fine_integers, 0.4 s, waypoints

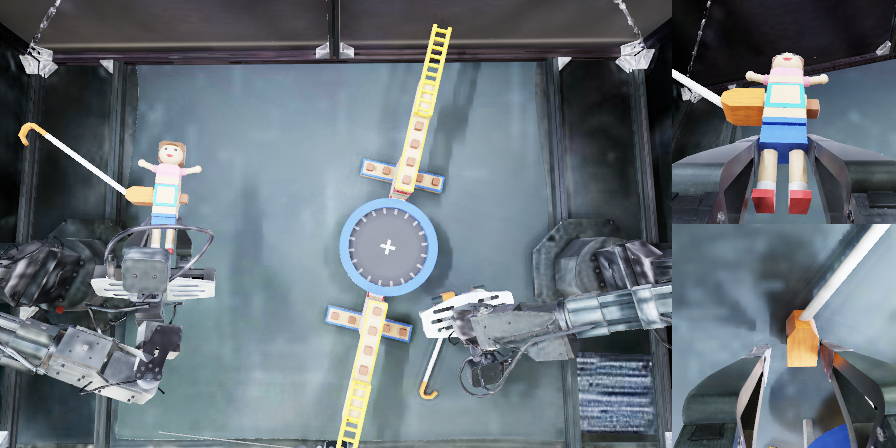R -52 -215 31, 8 -4 -100, -23 97 -5, 34. L 71 244 222, 89 10 -44, 0 -97 -24, 30. Camera 0 -7 853, 11 1 -99, 0 -100 -1
-5167,-21469,3083,-3554,30450,-708,3439,7077,24386,22171,-25004,1886,-15361,2989

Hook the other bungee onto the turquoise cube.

-5511,-21194,6252,-3530,30453,-107,5206,7076,24386,22171,-25009,1892,-15365,0
